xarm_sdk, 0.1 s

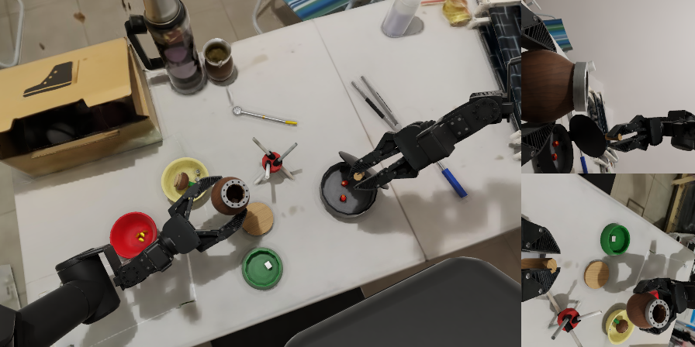R 306 -184 193, -4 69 -72, 95 24 18, 17. L 363 53 160, 34 -94 4, -89 -33 -30, 80. Camera 166 63 862, 30 -10 -95, -32 -95 0
right.set_servo_cartesian([306.2, -184.5, 193.1, 166.3, -42.0, 113.6])
right.set_gripper_position(137)
left.set_servo_cartesian([362.5, 53.5, 159.9, -82.8, -72.4, -167.0])
left.set_gripper_position(626)

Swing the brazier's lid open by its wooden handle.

right.set_servo_cartesian([327.4, -217.2, 207.5, 170.2, -48.2, 109.4])
right.set_gripper_position(89)
left.set_servo_cartesian([362.5, 53.5, 160.0, -83.0, -72.3, -166.8])
left.set_gripper_position(302)
